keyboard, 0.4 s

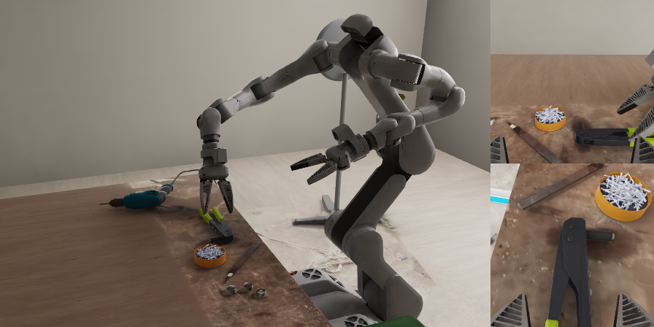R -95 777 1659, 11 82 -56, -91 -14 -38, 86. L 184 618 1595, -89 34 -30, -32 0 95, 119. Camera 840, 0 34 94, 100 0 0

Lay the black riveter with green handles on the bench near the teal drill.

R> d7 f24 s22 q1 x4
